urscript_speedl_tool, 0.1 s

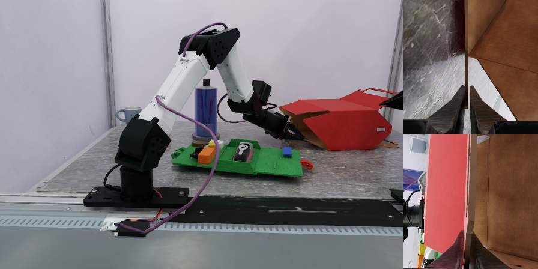R 583 159 957, -63 23 74, 40 91 5, 2. L 320 265 925, 89 44 15, 43 -90 6, 2. Camera 300, 0 26 96, 100 0 0

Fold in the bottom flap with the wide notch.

speedl(in_tool([-0.011, 0.000, -0.016, 0.00, 0.00, 0.00]), a=5) # right
rq_move(255) # right
speedl(in_tool([0.002, -0.003, 0.002, 0.00, 0.00, 0.00]), a=5) # left
rq_move(255) # left
